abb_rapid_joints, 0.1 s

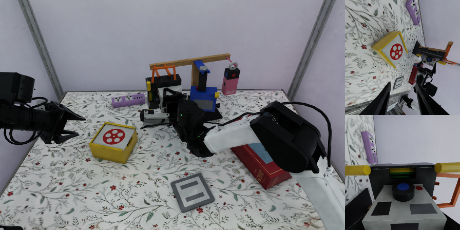R joints 49 135 87 51 27 -89, 472 36 176, 92 39 5, -4 -4 100, 70. L joints -5 67 55 -37 28 -62, 305 293 199, 53 -52 -67, 50 -45 74, 49. Camera -166 0 647, 76 2 -65, 1 -100 -1
T_ROB_R: MoveAbsJ [49.4,134.8,86.8,51.1,26.5,-89.4], vmax, fine, tool0;
T_ROB_R: g_MoveTo 70.1;
T_ROB_L: MoveAbsJ [-4.6,67.1,54.8,-37.4,28.5,-62.4], vmax, fine, tool0;
T_ROB_L: g_MoveTo 49.3;

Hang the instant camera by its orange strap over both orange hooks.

T_ROB_R: MoveAbsJ [48.3,138.3,91.2,47.5,25.9,-89.7], vmax, fine, tool0;
T_ROB_R: g_MoveTo 56.1;
T_ROB_L: g_MoveTo 50.1;
